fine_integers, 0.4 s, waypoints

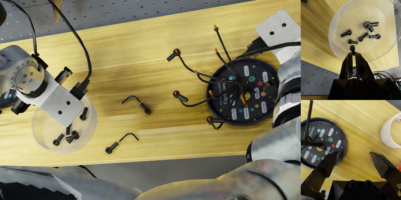R 332 -162 16, 42 24 -87, 59 -80 7, 82. L 264 252 35, 8 15 -99, -85 52 1, 7. Camera -15 -215 697, 37 37 -85, 15 -93 -33
33230,-16190,1632,-27956,-9476,-7532,8175,26397,25173,3455,-14614,26159,1444,676

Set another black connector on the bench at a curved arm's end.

32996,-16390,1436,-28124,-9398,-7339,8180,26587,24669,5792,-14660,26149,1249,68
